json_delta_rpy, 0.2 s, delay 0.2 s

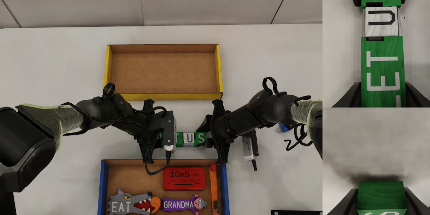R 262 -102 22, -1 53 -85, -100 0 2, 35. L 262 1 23, 1 -50 -86, -100 0 -1, 35. Camera -9 -11 857, 40 2 -92, 0 -100 -2

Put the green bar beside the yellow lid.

{"right": {"position": {"x": 0.4, "y": -2.9, "z": 10.1}, "grip": 0.00}, "left": {"position": {"x": 0.1, "y": 2.7, "z": 10.1}, "grip": 0.00}}
